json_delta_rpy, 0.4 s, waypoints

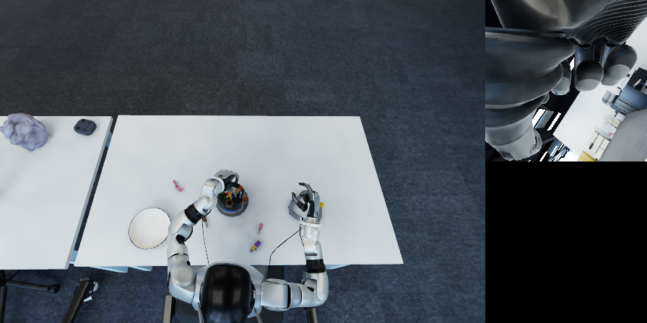R 352 -217 273, 50 84 19, 66 -52 54, 36, tips -39 71 131, -37 119 130, -32 75 77, -47 78 73, -57 81 60. L 383 20 184, -19 -51 -84, 97 -22 -9, 22, tips 14 79 130, 12 114 129, 14 81 76, 29 84 75, 42 84 66. Camera -6 -28 1121, 48 2 -88, 8 -100 2

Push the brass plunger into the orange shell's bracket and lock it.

{"right": {"rotation": {"roll": -0.1, "pitch": 0.0, "yaw": -0.1}, "grip": 0.46, "thumb": {"thumb_x": -0.1, "thumb_y": 0.5, "thumb_z": -0.2}}, "left": {"position": {"x": -26.6, "y": -29.2, "z": -2.9}, "rotation": {"roll": 9.7, "pitch": -15.1, "yaw": -20.9}, "grip": 0.31, "thumb": {"thumb_x": 0.0, "thumb_y": 0.1, "thumb_z": 0.0}, "index": {"index_x": 0.0, "index_y": -0.2, "index_z": 0.0}, "little": {"little_x": 0.0, "little_y": 0.0, "little_z": 0.1}}}
